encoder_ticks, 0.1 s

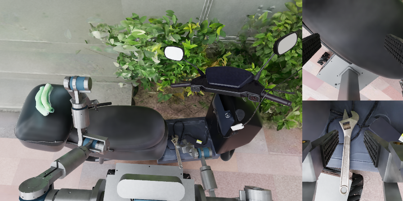R joints 101 -86 -100 -69 7 54 -7, 427 -233 515, 40 8 -91, 25 -97 3, 40. L joints -131 -107 92 -100 18 141 -40, 460 369 915, 1 0 -100, 66 -75 0, 92. Camera 18 3 1984, 47 1 -89, 5 -100 2
3193,1067,906,1266,2128,2667,1971,40,556,833,3099,911,2248,3648,1588,92

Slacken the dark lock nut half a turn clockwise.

3171,1082,926,1126,2137,2786,1965,23,556,833,3099,911,2248,3648,1588,92
